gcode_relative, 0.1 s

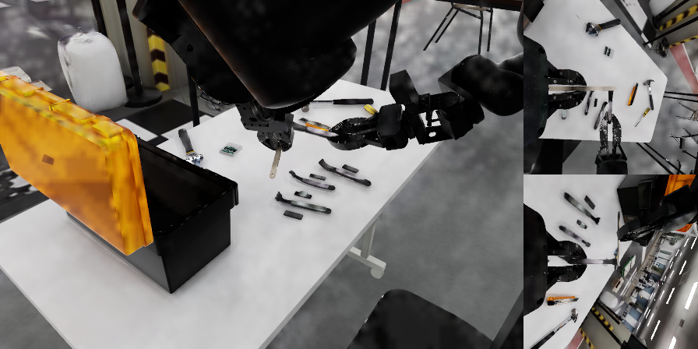R 317 -49 108, 89 18 -41, 36 -84 41, 15. L 374 85 133, 18 -56 -81, -93 -37 6, 12. Camera -36 663 544, 51 -65 -57, -79 -62 0

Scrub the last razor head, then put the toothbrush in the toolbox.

T1 G91 G1 X0.0 Y0.0 Z0.0 A0.0 B0.0 C0.0 S0.0
T2 G91 G1 X1.5 Y-3.6 Z1.0 A0.0 B0.0 C0.0 S8.9
